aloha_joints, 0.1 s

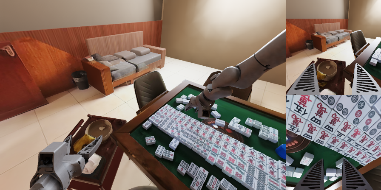R joints 79 -27 -174 -107 -17 -6 13, 614 -299 47, 50 -2 -87, 14 99 6, 56. L joints 128 -4 -9 -163 -4 17 -6, 342 269 141, 93 2 -37, 2 -100 -2, 119. Base. Camera 49 25 583, 81 0 -59, 0 -100 0
[2.228, -0.073, -0.151, -2.846, -0.074, 0.295, -0.100, 0.99, 1.387, -0.469, -3.042, -1.874, -0.299, -0.098, 0.230, 0.47, 0.000, 0.000, 0.000]

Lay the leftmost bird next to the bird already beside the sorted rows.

[2.228, -0.073, -0.151, -2.846, -0.074, 0.295, -0.100, 0.99, 1.363, -0.502, -3.027, -1.795, -0.382, -0.029, 0.213, 0.48, 0.000, 0.000, -0.001]
